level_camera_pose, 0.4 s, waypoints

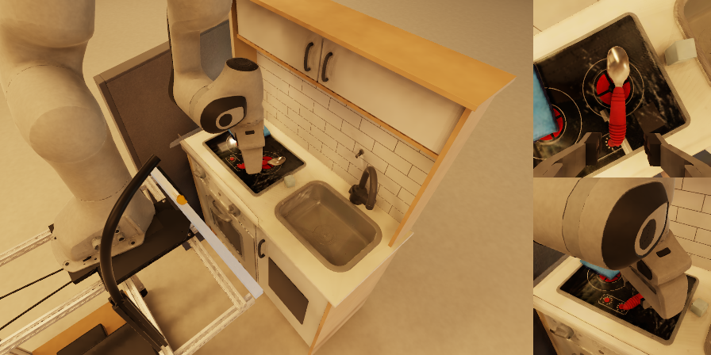R -52 637 627, 0 100 -1, 19 -1 -98, 43. Camera 687, 0 76 66, 100 0 0
R487659407500600499519499402043

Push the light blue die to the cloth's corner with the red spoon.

R486664408500600500519499402046
